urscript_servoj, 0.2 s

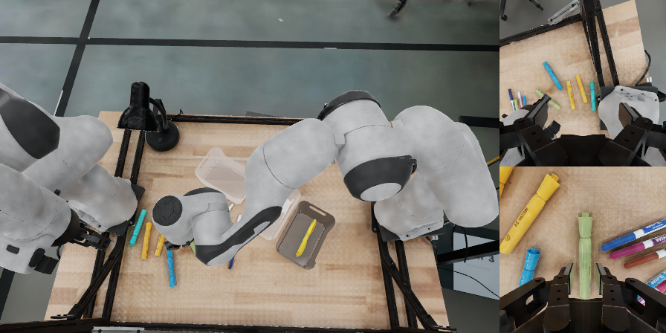R joints -7 47 9 -94 -10 140 27, -110 209 47, 0 0 -100, 54 -84 0, 27. L joints -18 -81 -21 -167 -21 87 22, -173 383 351, 0 0 -100, 28 96 0, 85. Camera -305 37 1043, 42 -1 -91, 2 -100 2
servoj([-0.1181, 0.8203, 0.1511, -1.6361, -0.1748, 2.4429, 0.4778]) # right
rq_move(173) # right
servoj([-0.3183, -1.4095, -0.3614, -2.9174, -0.3588, 1.5229, 0.3884]) # left
rq_move(0) # left

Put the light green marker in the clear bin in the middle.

servoj([-0.1213, 0.8194, 0.1529, -1.6395, -0.1756, 2.4399, 0.4783]) # right
